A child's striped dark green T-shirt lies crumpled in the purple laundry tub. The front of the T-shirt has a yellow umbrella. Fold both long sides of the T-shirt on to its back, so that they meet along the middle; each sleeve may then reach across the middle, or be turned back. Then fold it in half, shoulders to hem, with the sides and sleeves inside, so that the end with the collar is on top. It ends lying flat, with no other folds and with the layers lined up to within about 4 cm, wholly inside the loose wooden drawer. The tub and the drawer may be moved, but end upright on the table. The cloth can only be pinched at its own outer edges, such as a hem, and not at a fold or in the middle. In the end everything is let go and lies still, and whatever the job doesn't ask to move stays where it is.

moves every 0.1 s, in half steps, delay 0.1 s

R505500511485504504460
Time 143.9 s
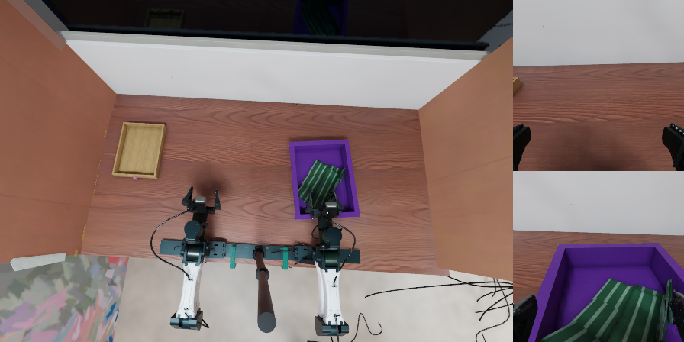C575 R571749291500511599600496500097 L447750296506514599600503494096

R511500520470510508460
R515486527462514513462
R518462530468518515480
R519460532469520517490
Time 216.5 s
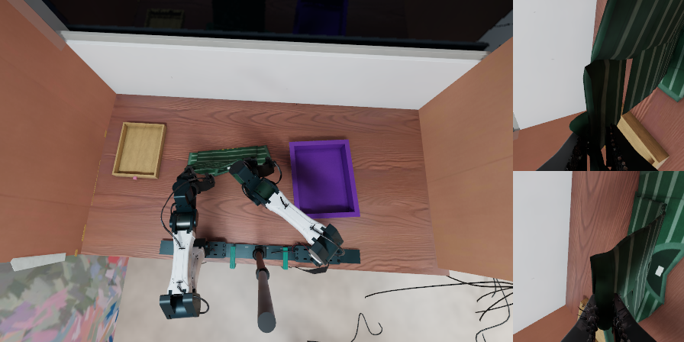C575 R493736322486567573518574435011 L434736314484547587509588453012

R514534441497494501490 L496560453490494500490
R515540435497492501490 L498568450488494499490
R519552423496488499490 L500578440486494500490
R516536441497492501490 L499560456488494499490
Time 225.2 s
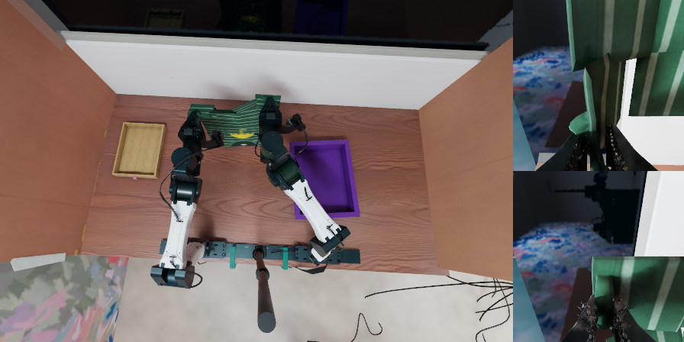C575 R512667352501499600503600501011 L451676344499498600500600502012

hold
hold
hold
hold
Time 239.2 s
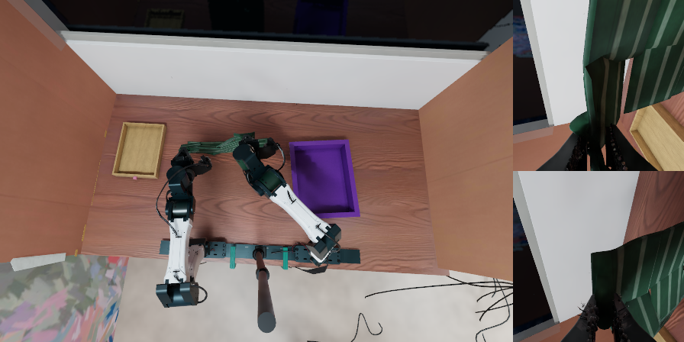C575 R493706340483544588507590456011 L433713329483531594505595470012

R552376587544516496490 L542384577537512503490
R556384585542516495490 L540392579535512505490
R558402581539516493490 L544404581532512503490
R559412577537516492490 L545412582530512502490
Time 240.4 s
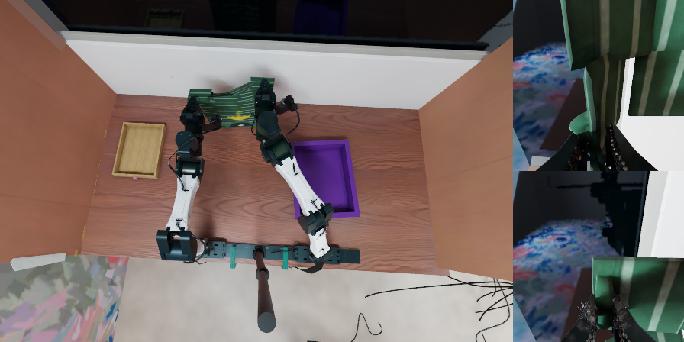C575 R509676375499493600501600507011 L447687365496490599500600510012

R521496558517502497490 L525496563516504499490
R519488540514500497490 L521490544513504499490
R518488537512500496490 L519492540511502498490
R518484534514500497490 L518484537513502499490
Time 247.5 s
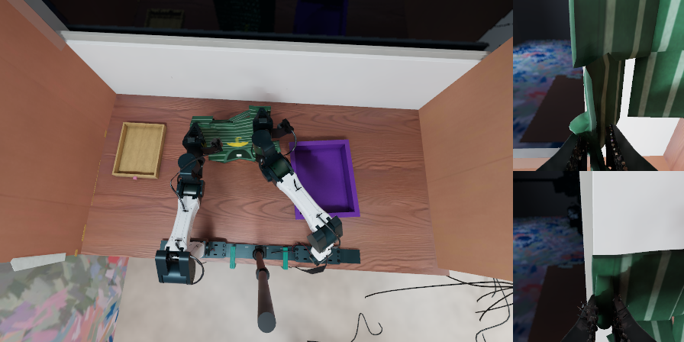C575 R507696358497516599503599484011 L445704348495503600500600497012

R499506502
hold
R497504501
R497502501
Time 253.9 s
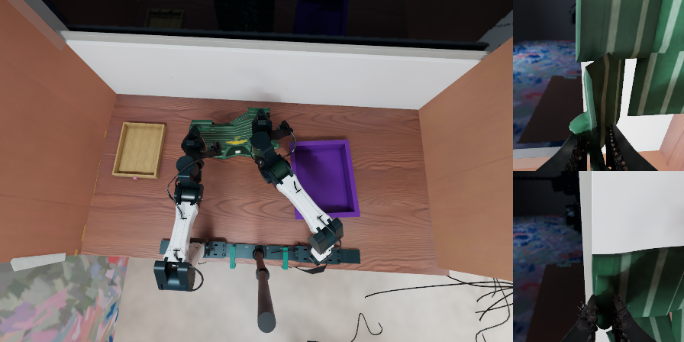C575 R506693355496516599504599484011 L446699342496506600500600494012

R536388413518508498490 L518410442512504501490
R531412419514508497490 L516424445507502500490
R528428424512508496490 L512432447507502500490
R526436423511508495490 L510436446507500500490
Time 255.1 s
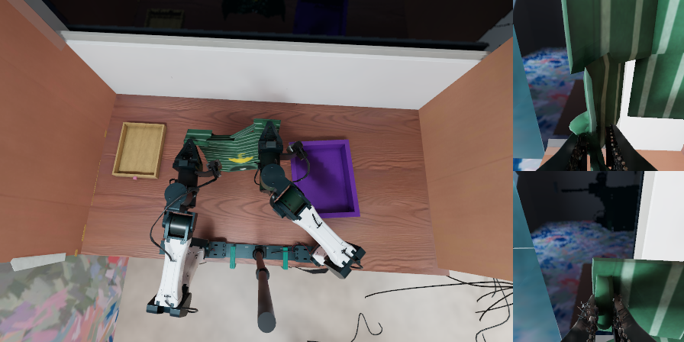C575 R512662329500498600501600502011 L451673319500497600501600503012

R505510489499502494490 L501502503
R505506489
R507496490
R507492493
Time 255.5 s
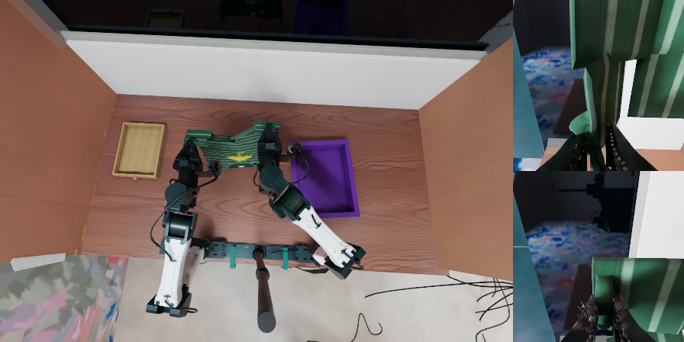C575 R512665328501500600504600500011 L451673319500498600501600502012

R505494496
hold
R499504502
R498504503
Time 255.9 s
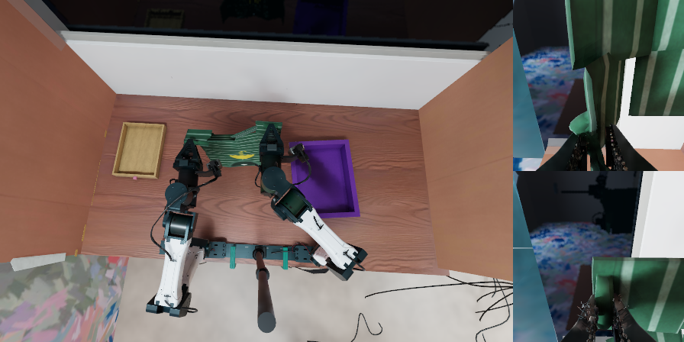C575 R513663327501499600503600501011 L451673319499498600500600502012

hold
hold
hold
hold
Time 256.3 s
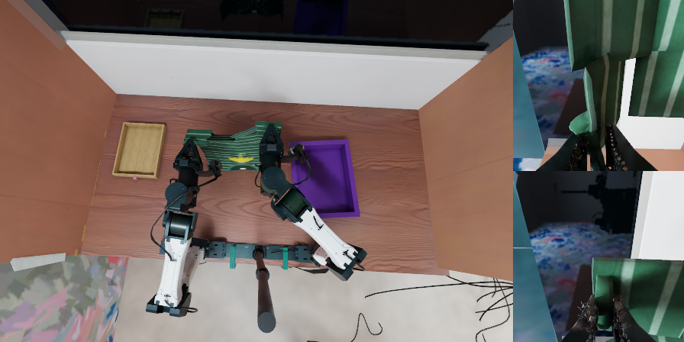C575 R513664327501499600503600501011 L451673320499498600500600502012

hold
hold
hold
hold
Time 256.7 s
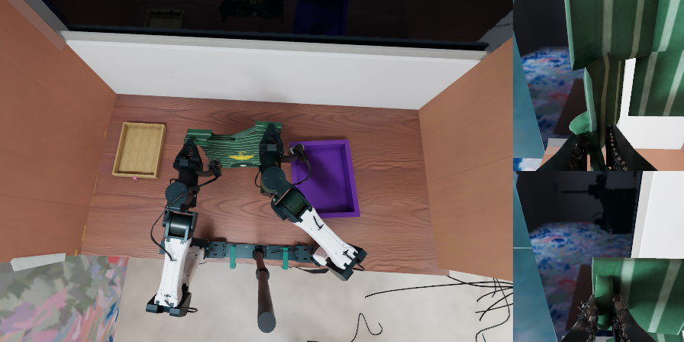C575 R513664327501499600503600501011 L451673320499498600500600502012

hold
hold
hold
hold
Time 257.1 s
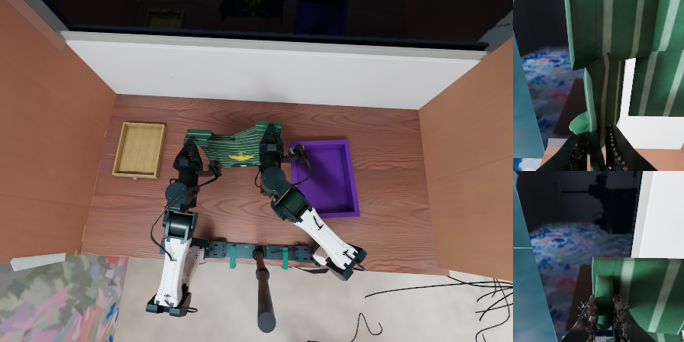C575 R513664327501499600503600501011 L451673320499498600500600502012

hold
hold
hold
hold
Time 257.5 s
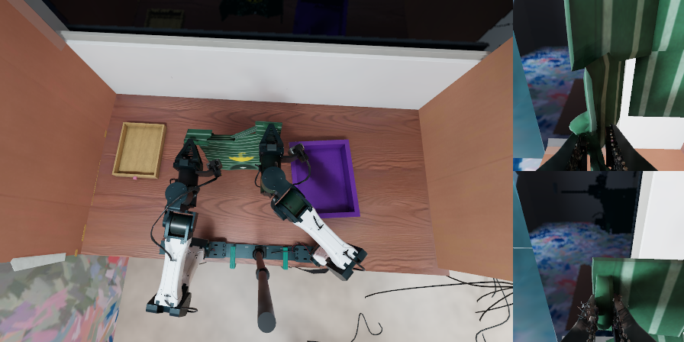C575 R513664327501499600503600501011 L451673320499498600500600502012

hold
hold
hold
hold
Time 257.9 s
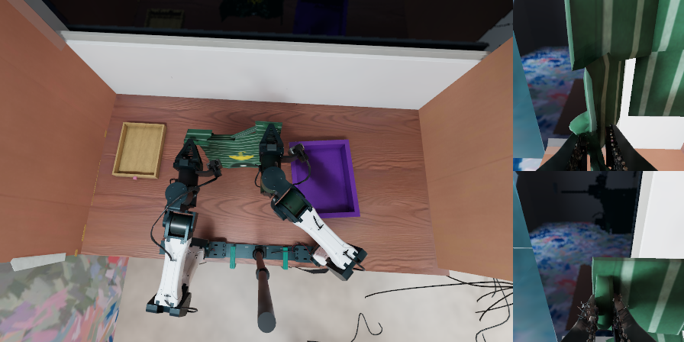C575 R513664327501499600503600501011 L451673320499498600500600502012

hold
hold
hold
hold
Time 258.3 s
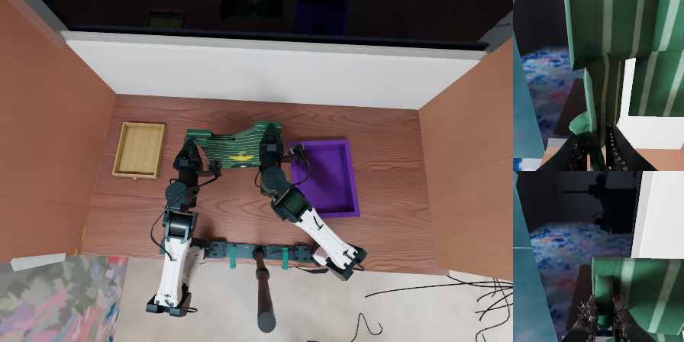C575 R513664327501499600503600501011 L451673320499498600500600502012

hold
hold
R499510565 L501510566
R501518629503500499490 L502520630504500501490
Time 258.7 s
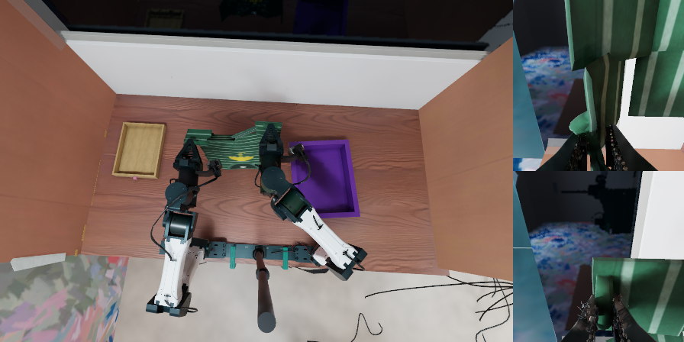C575 R513664328502499600503600501011 L451673320499497600500600503012

R500526677507498500490 L502534676504500501490
R494526685510492500490 L499558689499500502490
R491514679513490499490 L499548681504502501490
R492500674516488499490 L499524674512504501490
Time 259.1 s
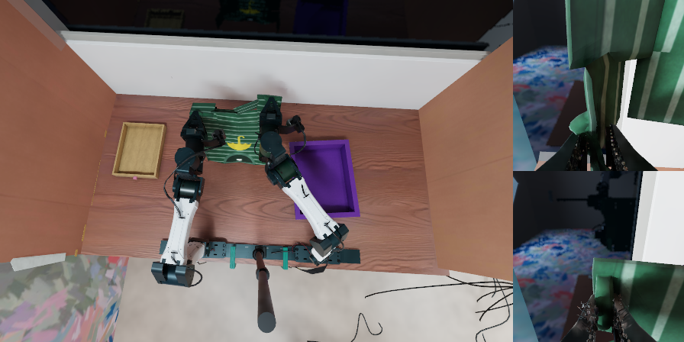C575 R514672358506497600503600503011 L452679350498494600501600506012

R491528559504488498490 L497552561503504502490
R489566446488490496490 L496586453492502502490
R485598381472490498490 L489616388482500502490
R483586362469492506490 L485618378483500500490
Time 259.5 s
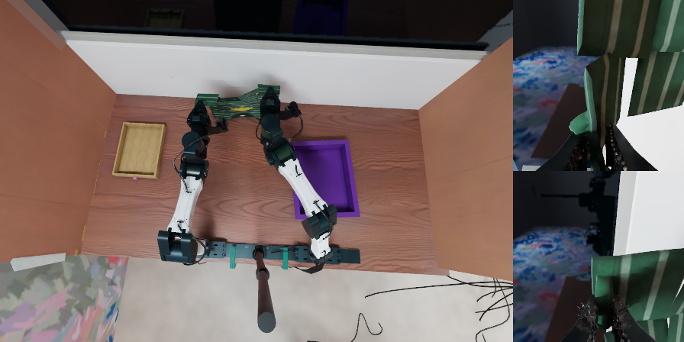C575 R513689370503504600507600496011 L451693360499498600500600502012

R486602364463496511490 L478634383474496499490
R488640370450500509490 L474664390461494500490
R475646356443498509490 L464654373453490497490
R466626341442496511490 L455628357455486495490
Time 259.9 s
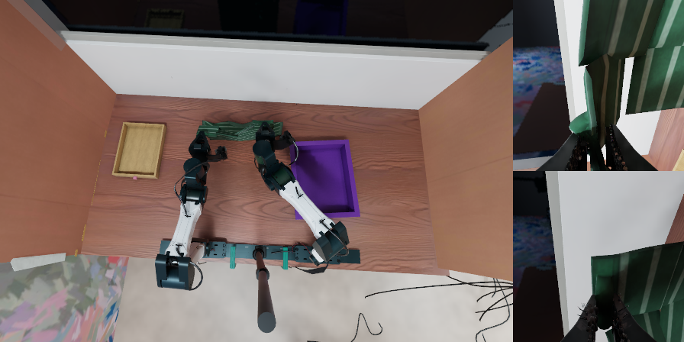C575 R509713348498532595511594468011 L449716341498517599498599483012

R463576363458496515490 L450582376470484494490
R462542396473496518490 L445558404480480494490
R470528431481496514490 L453556434480482494490
R477528445483492508490 L463556445480484494490
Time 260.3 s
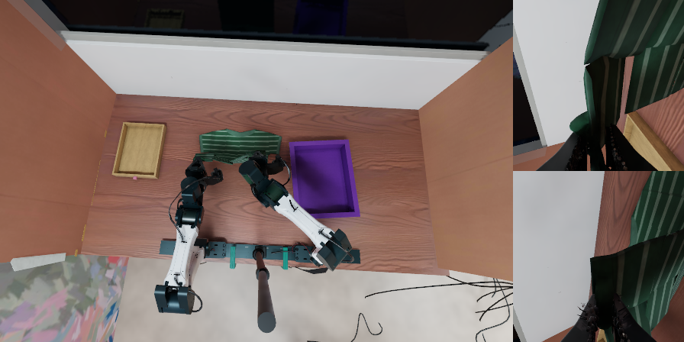C575 R502729327494556583513583445011 L443729321492536593501593464012

R488512465490494508490 L475538466489490495490
R497502476494496505490 L482528480495492497490
R502494482 L489524488495494497490
R504490483 L491526489495496497490
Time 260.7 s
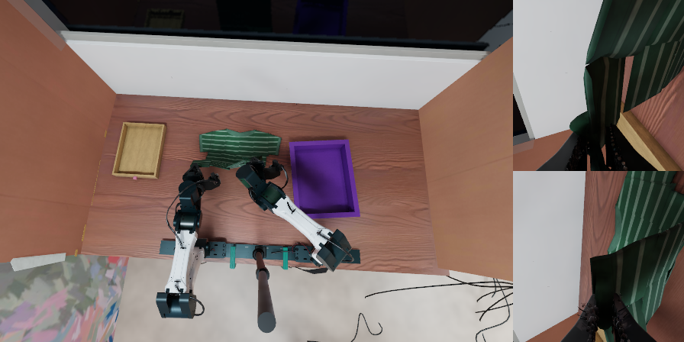C575 R500733323491561579512579440011 L440732317489540591503592460012

R505488486 L491524489495496497490
R505488486 L490522490497496498490
R504488488 L493518493
R501492491 L496510495
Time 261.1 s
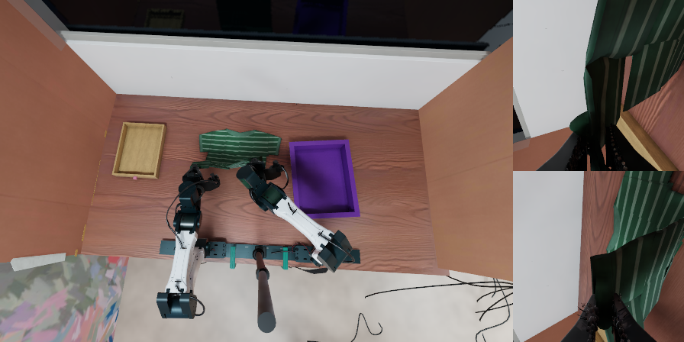C575 R500732322490561579512579440011 L439735316488542590504591458012

R501498496
hold
hold
hold
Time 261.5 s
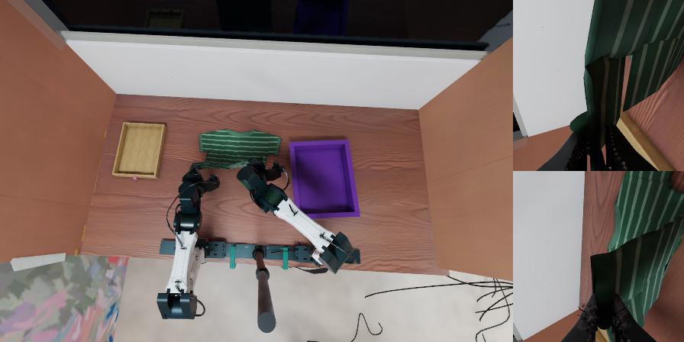C575 R500732321489561579511579440011 L439735316488542590505591458012

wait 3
R488516479497494498490 L488510475496494499490
R476530457493486495490 L476522450491490499490
R478524461492488497490 L479520454491490499490
R482528459494486498490 L483528457491492499490
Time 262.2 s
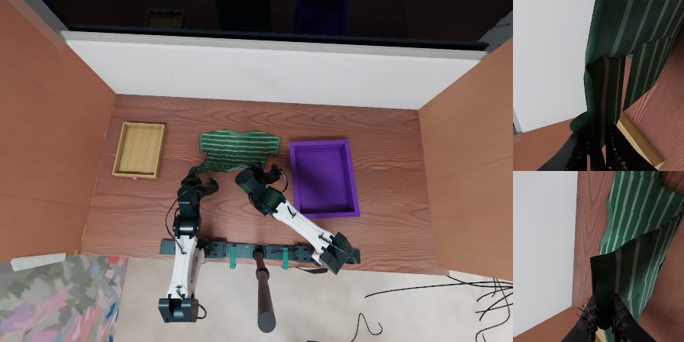C575 R498735317488563577516577439011 L437737311486545588507589456012

R486536454493486500490 L487542452487492498490
R487534459493488500490 L488542458488492499490
R491538460493488500490 L493542464491494499490
R500546458494488501490 L499552463489496498490
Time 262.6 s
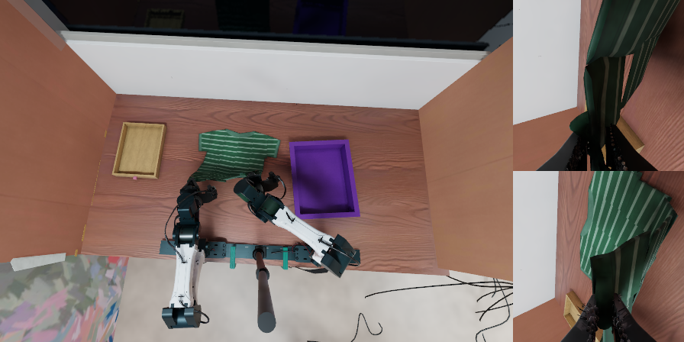C575 R497742309484567572522574436011 L435743304483549586509587452012

R504544459496490499490 L502554465487498498490
R503548456494488498490 L505554465488500499490
R502552455493488500490 L508558464488500499490
R502546462493490500490 L509554465488500499490
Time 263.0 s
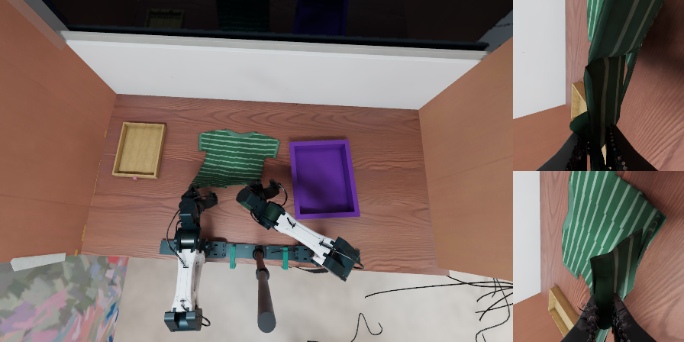C575 R498751302481570569527571435011 L435751298482553583511585448012

R502550462493490500490 L509556465485500497490
R500552461492488502490 L509562462482500498490
R500536471493490500490 L509548472485500497490
R498534474493492500490 L510544475487500498490
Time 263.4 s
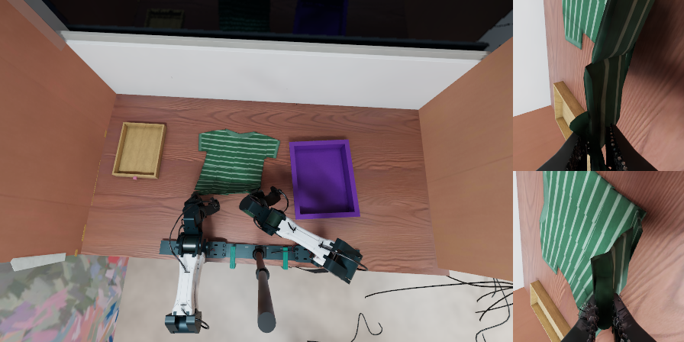C575 R500760295479574564533567434011 L436760292483559579512581442012

R496532478493492503490 L507542476487500498490
R498538474493492500490 L506548470484500499490
R497526483494494501490 L505532479488500499490
R495518487496494502490 L506526485491502499490
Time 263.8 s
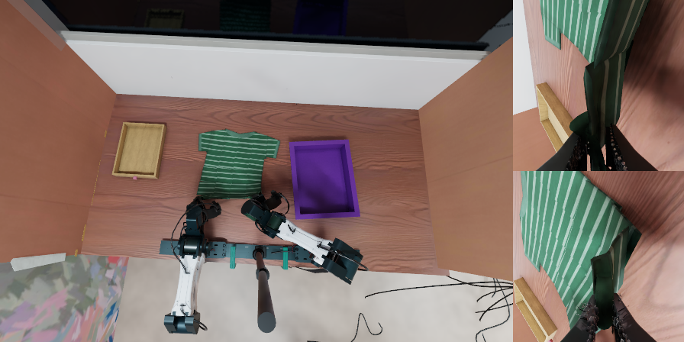C575 R501766290478577560536564432011 L437766288484564575514577438012

R494516488496496502490 L506526485491502499490
R496518488496496502490 L507530483490502500490
R495516489496496502490 L507526483490502500490
R497516491496496502490 L506522485491502499490
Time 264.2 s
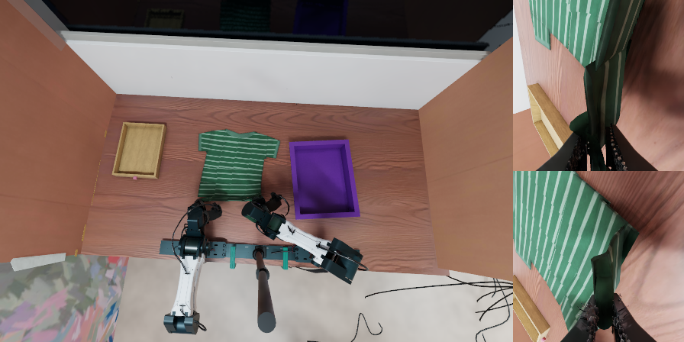C575 R501769288477578558538562432011 L437770286484566573514575435012

R495514489496496502490 L505522486493500500490
R495514489 L505522486493502500490
R494512491498496503490 L505522486490502500490
R493508495 L502516489493502500490
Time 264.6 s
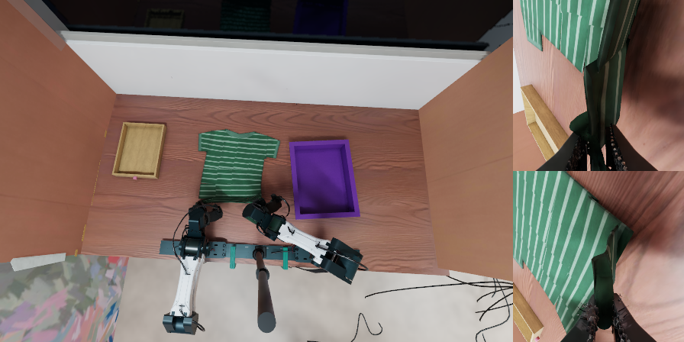C575 R501771286476579557539561431011 L438772285484568572515574434012

R494504498 L503512492493502500490
R493500500 L503510492494502501490
R494500501 L503510492494502501490
R493500503 L503510492494502501490
R493500503 L503510492494502501490
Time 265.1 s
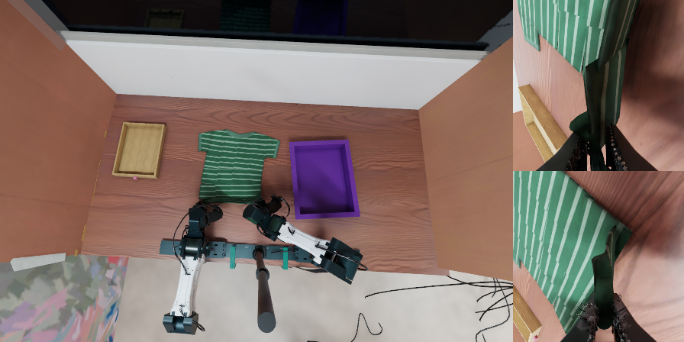C575 R501772286475579556539561431011 L438773284484568571515573433012

R494500501 L503506495
L502504497
hold
hold
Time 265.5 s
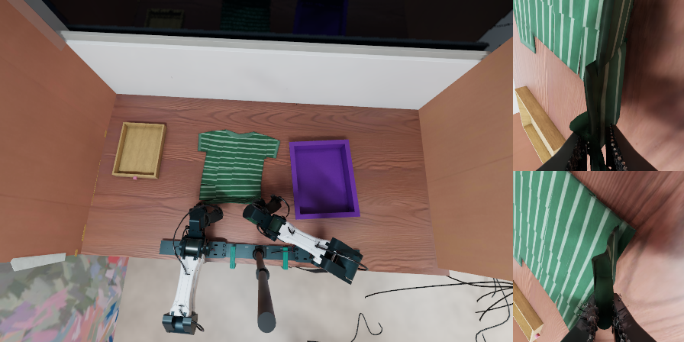C575 R501772286474579556539561431011 L438774284485569570514572432012

hold
hold
R504488483492496497527 L504488483491500499528
R505476467486490495527 L507476466485500497528
R502444470475492497520 L509426480482500495519
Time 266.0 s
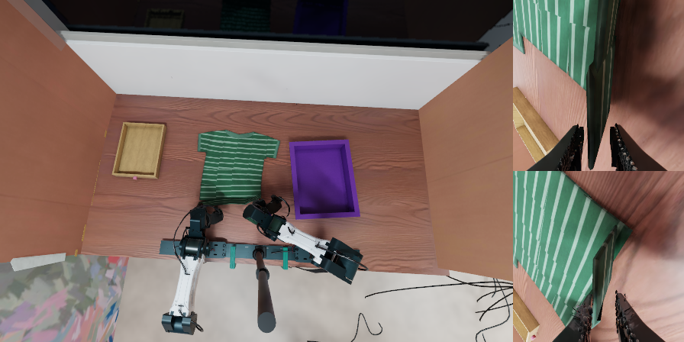C575 R503773284477582553542557429027 L438777280485575565514566426028

R486406485472494505500 L511378502485498490500
R494402505483496503500 L531392533485488487500
R515418517495496497500 L550426551486478481500
R537442521506488487500 L563468560489466480500
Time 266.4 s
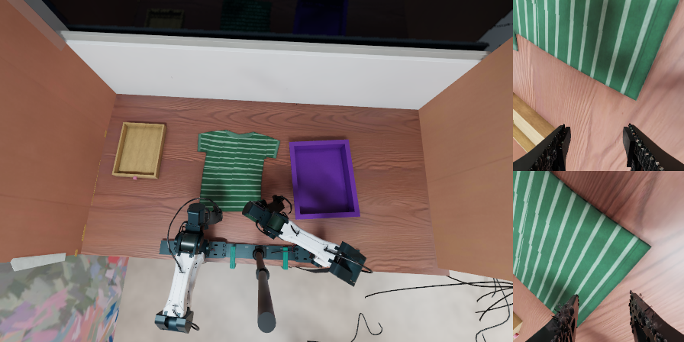C575 R505764280481590539547544423037 L441764279486584552516554417038

R545454523514480483500 L560482561494454481500
R540458523519480484500 L551484557501456484500
R547462523519478479500 L552482562504454483500
R559468524520476475500 L560484568505454482500
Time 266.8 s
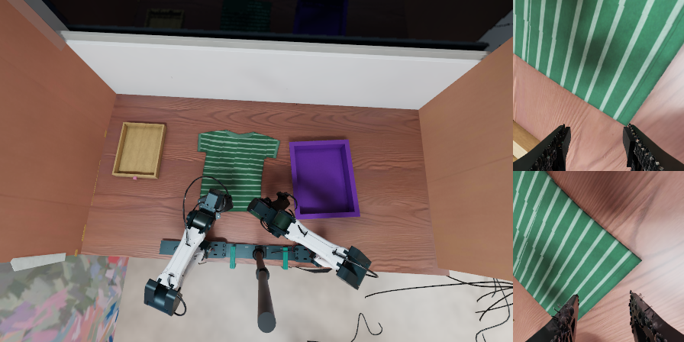C575 R511759281484590541556542429037 L450765285483591539531542415038

R559474524520478475500 L558486567505458482500
R564480520519478472500 L561490564502458482500
R571486517518476466500 L566488567502458482500
R568488518516480470500 L563490563501462484500
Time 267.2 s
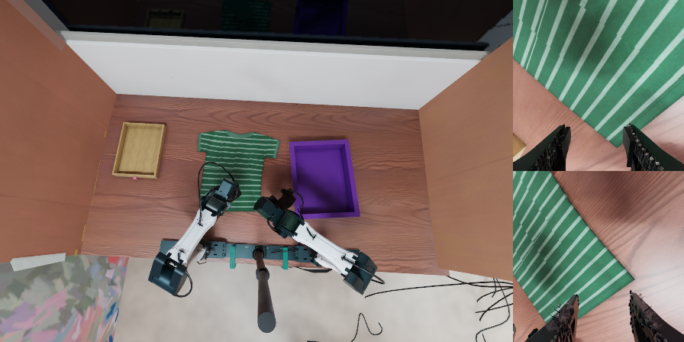C575 R517755284487588547567543439037 L459766293481593532549537421038

R568484518517478468500 L563494560500462483500
R572484515518476466500 L569496562498460482500
R567486515517478468500 L566498555498464482500
R569486516515478467500 L571500556496464481500
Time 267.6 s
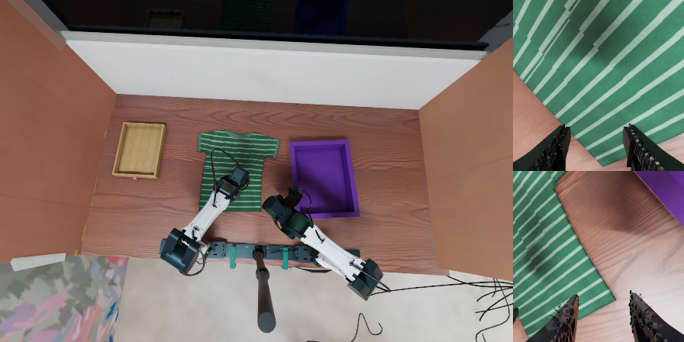C575 R526753286491585552577539450037 L468767302479594527564534431038

R572486515517476465500 L574500555495464479500
R566488514514478469500 L572500554495466479500
R566486514515476467500 L573504553495466479500
R567486515517476465500 L578504556493464478500
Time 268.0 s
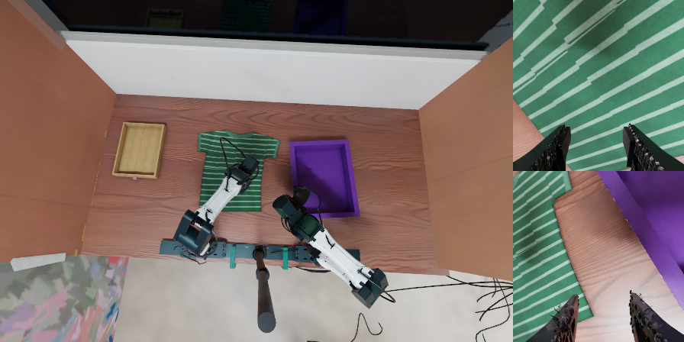C575 R535751287495582558586532461037 L477769309481596519577527442038

R561486513514478469500 L573504553495466479500
R563484514515476467500 L575508554492464480500
R565486515515476467500 L576508555492464480500
R560490512513476467500 L575508554494468481500
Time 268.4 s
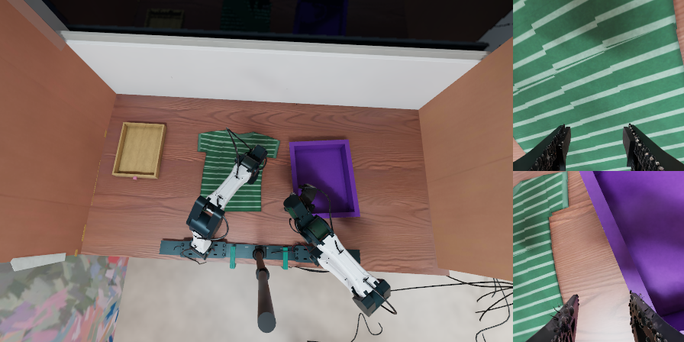C575 R544748290498577564593525473037 L487770317484598511587520456038

R556488510513474467500 L574510551492466480500
R552490509512474469500 L574508551492466480500
R549492507510474471500 L571508552492468480500
R532498503504478476500 L552506534494476484500
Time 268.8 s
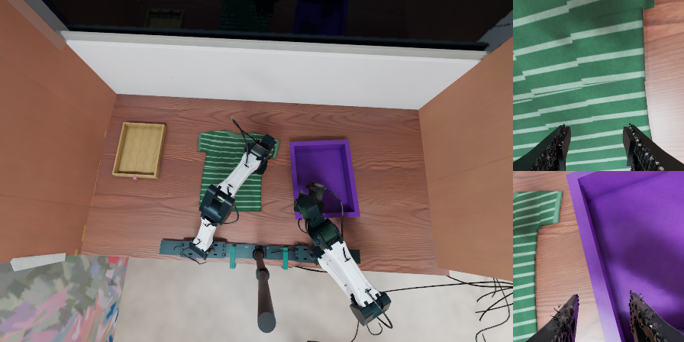C575 R553745292502571570598514483037 L497772325489599505595512470038

R524500500502480480500 L547506527496480485500
R522500503501484484500 L541504526496482488500
R523498501503486485500 L542504527496484488500
R520498502504486488500 L537508523495486489500
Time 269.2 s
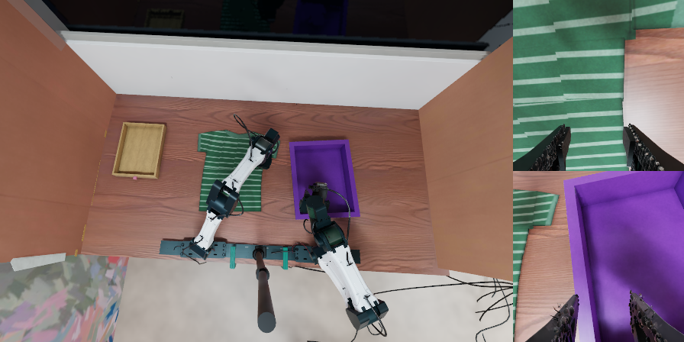C575 R558744293502569573599506491037 L503773329493600501598507481038

R516500501502488489500 L534508521497490491500
R513502502501490491500 L531506519497490491500
R512502501501490491500 L527506516497492491500
R512502501501490491500 L527506516497492491500
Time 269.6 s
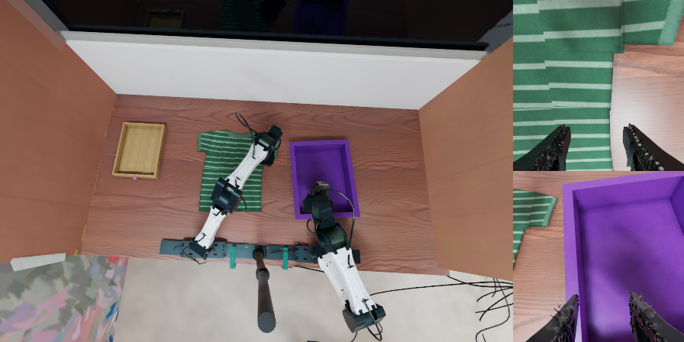C575 R561744293502567574600502496037 L506773331495600499599505487038

R513500499503492492500 L527506516498492492500
R510500500502494494500 L523508513498494492500
R506502499501496496500 L518506510500496493500
R503504499 L514504505499500494500
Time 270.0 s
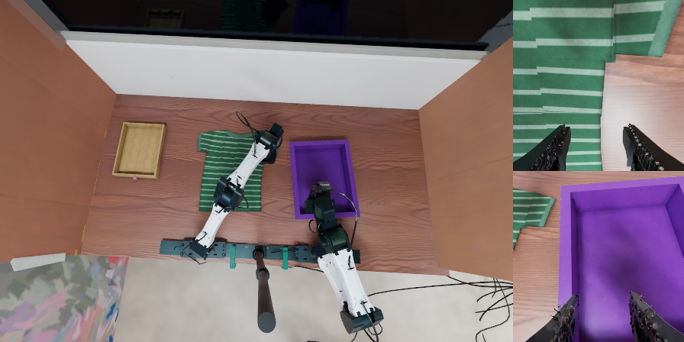C575 R562743293502566575600499498037 L509774333496600498599503490038

R503504499 L513504506
R503504499 L511504505
R503504499 L511506505
R503502499 L508506503
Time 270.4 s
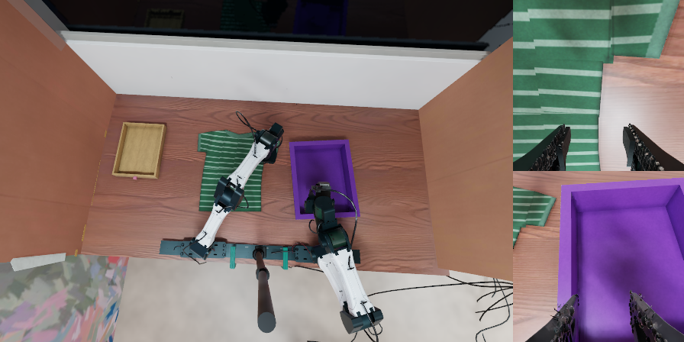C575 R562743293502566575600498499037 L509774333497600498600502491038

L506502502
L503500502
hold
hold
